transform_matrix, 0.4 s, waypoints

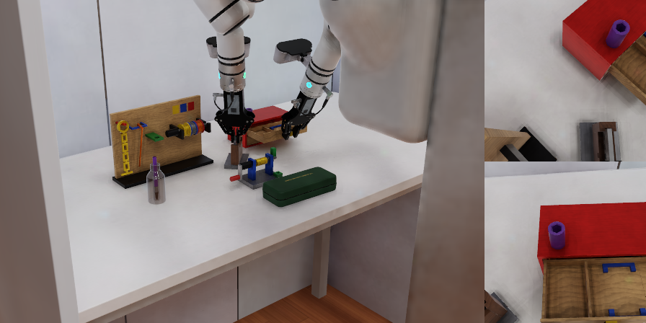R 418 -134 52, 47 -2 -89, -4 -100 0, 22. L 437 23 71, 18 -18 -97, -72 -70 0, 5. Camera -631 852 578, 72 -57 -39, -62 -78 0
right matrix: 0.884 -0.043 0.465 0.418 -0.040 -0.999 -0.016 -0.134 0.465 -0.004 -0.885 0.052; gripper: 0.022
left matrix: 0.673 -0.719 0.176 0.437 -0.696 -0.695 -0.180 0.023 0.252 -0.002 -0.968 0.071; gripper: 0.005

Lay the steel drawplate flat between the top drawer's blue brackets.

right matrix: 0.843 0.143 0.518 0.407 0.148 -0.989 0.032 -0.128 0.517 0.049 -0.855 0.087; gripper: 0.036
left matrix: 0.675 -0.716 0.178 0.431 -0.692 -0.698 -0.183 0.021 0.256 0.000 -0.967 0.112; gripper: 0.000
